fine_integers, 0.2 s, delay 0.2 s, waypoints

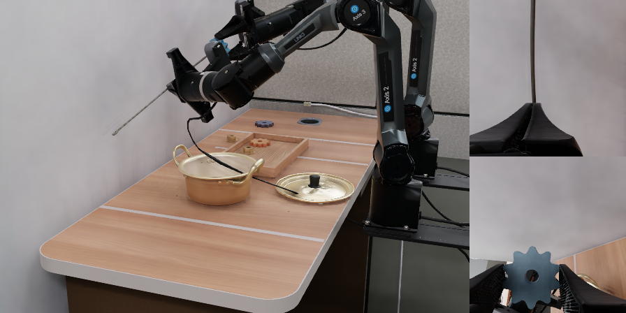R 424 -26 280, 59 75 -28, 5 -38 -92, 52. L 466 128 216, 84 -52 -15, -34 -29 -90, 3. Camera -157 1268 484, 37 -87 -31, -92 -39 0
42376,-2580,28017,-18723,3676,-6491,5216,46643,12825,21635,-14208,15960,-17534,262

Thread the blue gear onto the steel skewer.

43480,-2517,27547,-19020,3541,-6269,1166,46621,12829,21612,-14127,16006,-17461,0
